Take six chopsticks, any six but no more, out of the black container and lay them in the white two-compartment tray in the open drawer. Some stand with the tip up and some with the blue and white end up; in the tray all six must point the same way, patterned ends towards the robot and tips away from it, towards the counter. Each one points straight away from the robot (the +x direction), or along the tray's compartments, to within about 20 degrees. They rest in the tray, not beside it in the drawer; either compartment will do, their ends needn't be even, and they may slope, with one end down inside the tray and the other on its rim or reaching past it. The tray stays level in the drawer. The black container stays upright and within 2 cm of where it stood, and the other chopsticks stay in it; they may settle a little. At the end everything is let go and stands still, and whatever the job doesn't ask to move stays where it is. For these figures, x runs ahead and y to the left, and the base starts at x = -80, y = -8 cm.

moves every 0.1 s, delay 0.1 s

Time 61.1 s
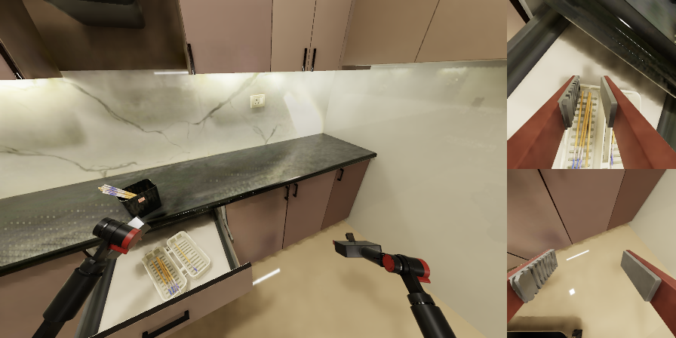C531 R604685375502568573600499498070e605645250 L374657361466580549555475579021e382637269 E500530

L475465508524492512500
L474463508524493511500
L474461509525494510500
L475457510526496508500
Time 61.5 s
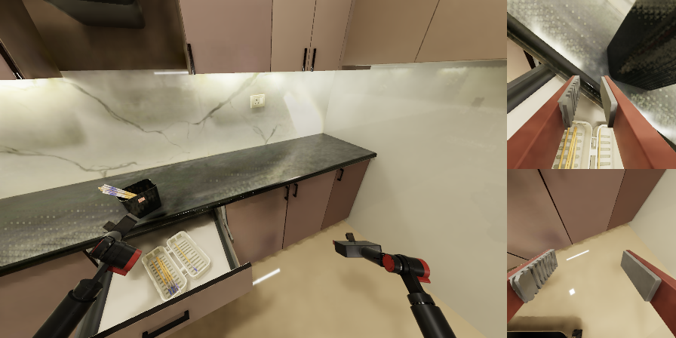C531 R604685375502568573600499498070e605645250 L363641365448551569552455573021e380641259 E500530

L476454512527498507500
L478453516526500505500
L481453520524501503500
L484464524516502501500
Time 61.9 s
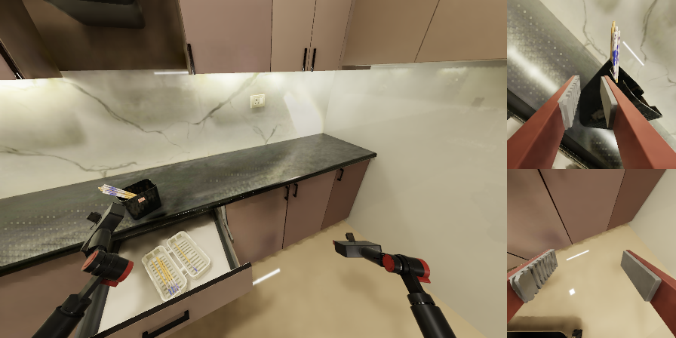C531 R604685375502568573600499498070e605645250 L354622372444517581554434552021e378642251 E500530

L486477526509502500500
L488488521505501500500
L490495515
L495499507
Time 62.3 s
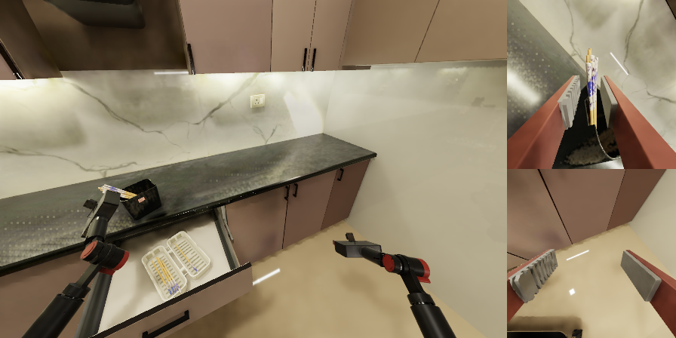C531 R604685375502568573600499498070e605645250 L348613381446506584555428542021e376640256 E500530

L499499502
hold
hold
L497499504501501498493
L493499509502501496493
